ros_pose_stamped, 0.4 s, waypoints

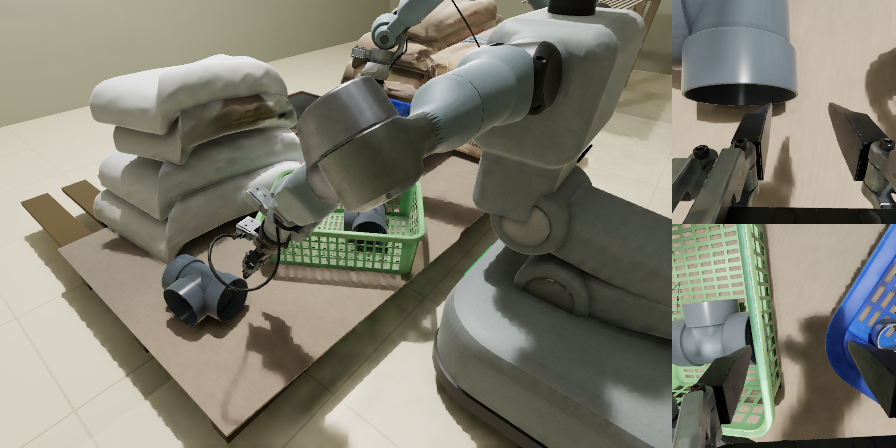R 531 -136 258, -1 28 -96, 52 -82 -24, 71. L 409 452 118, 51 8 -86, 16 -99 0, 40. Camera -207 848 756, 54 -61 -58, -75 -66 0
right_pose: {position: {x: 0.5314, y: -0.1358, z: 0.2579}, orientation: {x: -0.953, y: -0.267, z: -0.035, w: 0.138}}
right_gripper: {position: 0.0712}
left_pose: {position: {x: 0.4090, y: 0.4520, z: 0.1183}, orientation: {x: -0.960, y: -0.079, z: -0.266, w: 0.022}}
left_gripper: {position: 0.0400}

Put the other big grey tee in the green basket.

right_pose: {position: {x: 0.5313, y: -0.1359, z: 0.2578}, orientation: {x: -0.953, y: -0.267, z: -0.035, w: 0.137}}
left_pose: {position: {x: 0.4459, y: 0.4603, z: 0.0567}, orientation: {x: -0.960, y: -0.089, z: -0.264, w: 0.027}}
left_gripper: {position: 0.0360}
